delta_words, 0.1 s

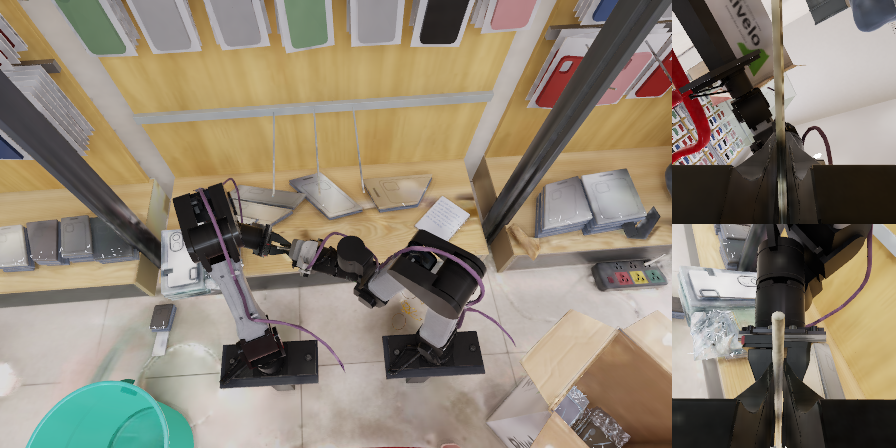R -144 859 405, -95 1 30, 27 -42 86, 6. L -122 916 426, 89 45 -6, 28 -44 86, 6. Camera 1282, -2 88 48, 100 2 0

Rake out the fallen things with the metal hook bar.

R right 0 close 6 L right 1 up 2 near 3 tipaway 0 close 6
